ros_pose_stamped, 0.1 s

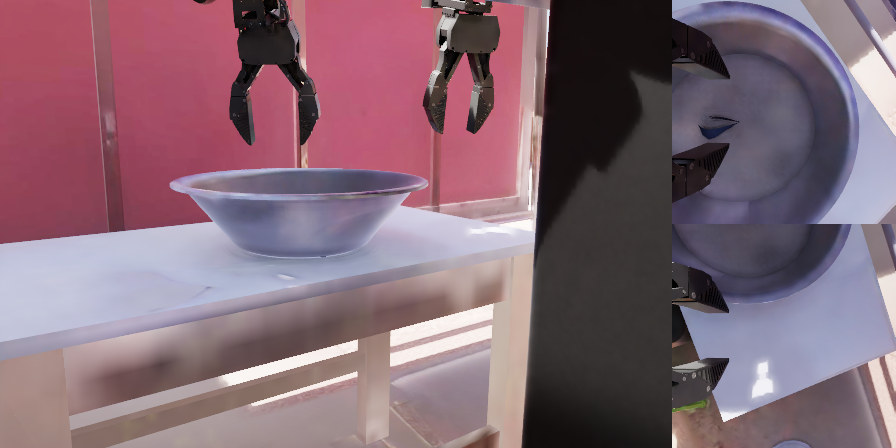R 352 -331 188, 20 -6 -98, -27 -96 1, 54. L 441 -52 168, 21 -15 -97, -58 -81 0, 75. Camera -354 305 201, 85 -49 -18, -50 -87 0
right_pose: {position: {x: 0.3522, y: -0.3306, z: 0.1880}, orientation: {x: 0.985, y: -0.137, z: 0.104, w: 0.017}}
right_gripper: {position: 0.0536}
left_pose: {position: {x: 0.4413, y: -0.0523, z: 0.1676}, orientation: {x: 0.943, y: -0.305, z: 0.126, w: 0.041}}
left_gripper: {position: 0.0746}

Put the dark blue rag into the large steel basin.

right_pose: {position: {x: 0.3521, y: -0.3306, z: 0.1880}, orientation: {x: 0.985, y: -0.137, z: 0.103, w: 0.017}}
right_gripper: {position: 0.0538}
left_pose: {position: {x: 0.4371, y: -0.0400, z: 0.1778}, orientation: {x: 0.943, y: -0.305, z: 0.128, w: 0.044}}
left_gripper: {position: 0.0751}
